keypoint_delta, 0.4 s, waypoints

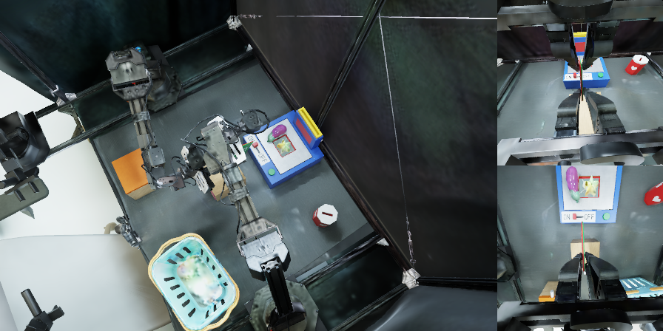R -42 974 358, 23 96 14, 51 1 -86, 4. L -78 1007 336, 79 40 47, 51 0 -86, 4. Camera 1193, 0 95 30, 100 0 0

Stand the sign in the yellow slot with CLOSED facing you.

R500499500500500498496500506 L500500500513500479486500523
